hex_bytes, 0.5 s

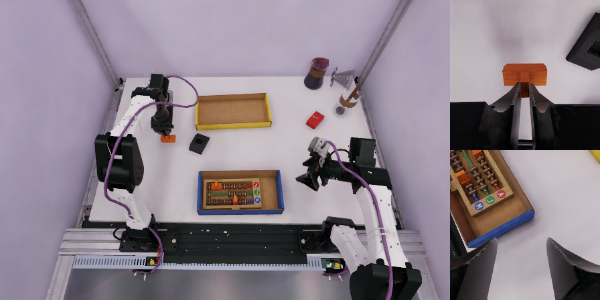R 235 795 368, -77 47 42, 48 1 88, 58. L -243 858 564, -1 95 30, 100 1 -1, 10. Camera 966, -2 87 49, 100 2 0

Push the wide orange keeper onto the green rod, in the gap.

8008008008008008005266239E170580680D812FFF
